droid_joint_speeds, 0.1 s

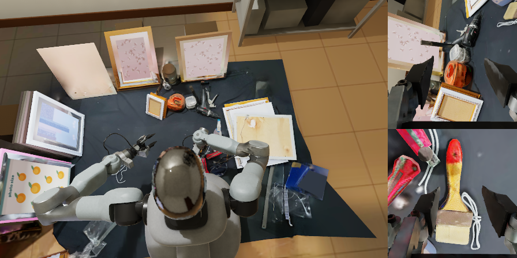R joints -20 63 -55 78 -45 1 -63, 357 -84 77, 1 1 -100, 49 87 2, 46. L joints 48 -13 31 -101 17 -24 -16, 390 191 332, 57 -73 -37, -57 -3 -82, 55. Camera -5 -39 1605, 32 -1 -95, -8 -100 -2

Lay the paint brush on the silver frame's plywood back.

[-0.03, 0.17, -0.03, -0.55, -0.04, 0.25, 0.32, 0.51, 0.00, 0.00, 0.00, 0.00, 0.00, 0.00, 0.00, 0.40]
